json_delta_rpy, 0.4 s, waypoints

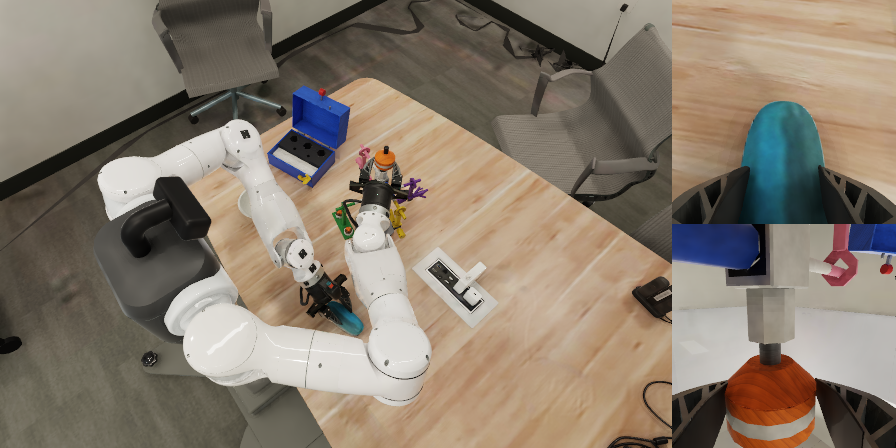R 550 11 335, 76 65 1, -65 76 0, 53. L 277 -175 30, 14 -70 -70, -98 -22 2, 39. Camera 44 -447 1146, 31 41 -86, 79 -61 0

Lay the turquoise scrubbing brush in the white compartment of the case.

{"right": {"rotation": {"roll": 0.1, "pitch": 0.0, "yaw": 0.0}, "grip": 0.56}, "left": {"position": {"x": 1.7, "y": -0.2, "z": 20.0}, "rotation": {"roll": -0.1, "pitch": -0.2, "yaw": 0.2}, "grip": 0.39}}
